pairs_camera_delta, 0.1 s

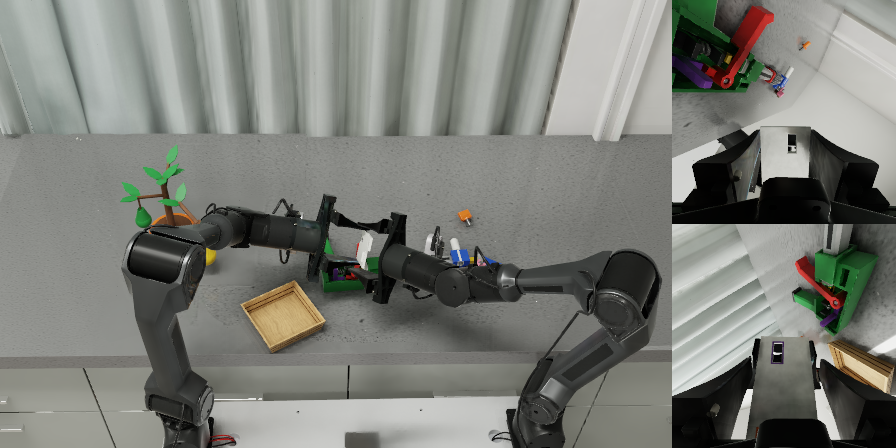R 49 43 1286, -69 -25 68, -20 97 15, 76. L 34 34 1311, 95 16 28, 20 -97 -15, 56. Camera 1065, 0 -71 -70

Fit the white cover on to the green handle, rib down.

R: position x=+0 y=-1 z=-3 rotation rx=+0.0 ry=-0.5 rz=+0.2 grip=+1 | L: position x=+0 y=+0 z=+0 rotation rx=+0.2 ry=+0.1 rz=+0.0 grip=-41
